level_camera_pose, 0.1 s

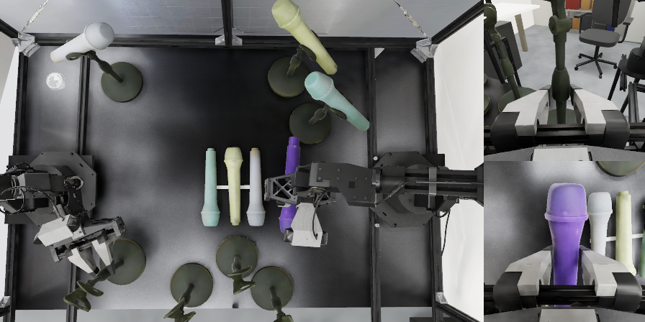R 127 804 -28, -10 97 -21, -99 -8 7, 32. L -295 750 -190, 37 16 -91, -93 0 -38, 24. Camera 927, 1 100 8, 100 -1 0
R532701243490597479401492507032 L426687203537516409407500462024

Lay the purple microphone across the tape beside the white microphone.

R540708244499598478400500502000 L424688194526514405404501473000
